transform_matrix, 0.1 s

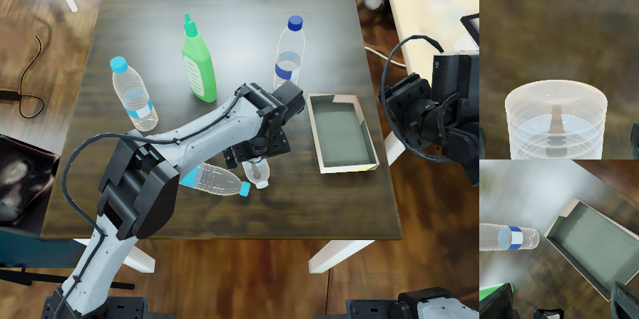R 349 -263 239, 70 4 -71, -57 -57 -59, 68. L 355 -14 28, 15 5 -99, 32 -95 0, 98. Camera -3 7 749, 43 1 -90, 1 -100 -1
right matrix: 0.434 -0.568 0.699 0.349 -0.819 -0.572 0.043 -0.263 0.375 -0.592 -0.714 0.239; gripper: 0.068
left matrix: 0.935 0.324 0.148 0.355 0.320 -0.946 0.050 -0.014 0.156 0.000 -0.988 0.028; gripper: 0.098

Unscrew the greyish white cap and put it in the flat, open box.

right matrix: 0.433 -0.569 0.699 0.349 -0.819 -0.572 0.043 -0.263 0.375 -0.592 -0.714 0.239
left matrix: 0.938 0.315 0.147 0.359 0.309 -0.949 0.058 -0.011 0.158 -0.009 -0.987 0.015
